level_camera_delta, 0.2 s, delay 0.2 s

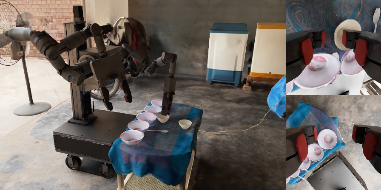R -139 560 1378, 27 95 -13, -85 18 -49, 106. L 181 825 1825, -15 94 -31, -41 -35 -84, 60. Camera 878, 0 34 94, 100 0 0

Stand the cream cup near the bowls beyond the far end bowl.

R500500500500500500500 L497515495500500500481
